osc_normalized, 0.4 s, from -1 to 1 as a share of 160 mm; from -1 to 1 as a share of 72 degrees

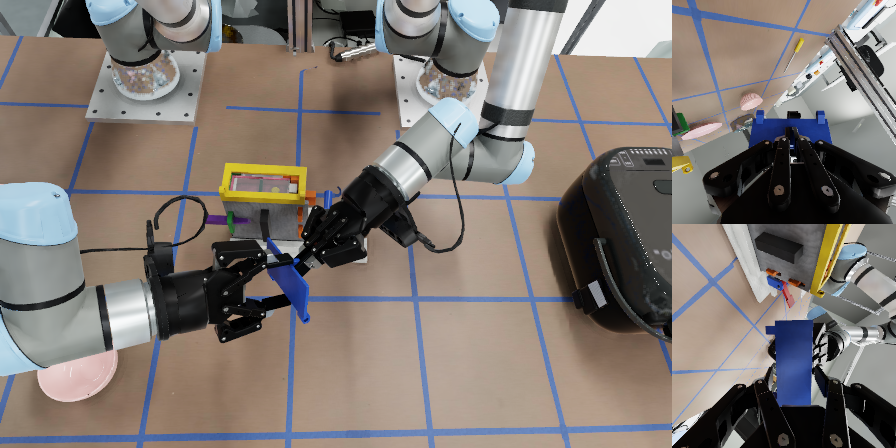R 611 -10 256, -33 90 -29, -57 6 82, 65. L 590 9 252, 62 -72 -31, 75 43 50, 8. Camera 826 17 823, -47 7 -88, 2 100 7

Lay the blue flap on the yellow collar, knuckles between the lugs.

[0.057, -0.155, 0.054, 0.000, 0.000, 0.000, -0.51, -0.001, 0.001, 0.007, -0.001, -0.002, 0.000, 1.00]
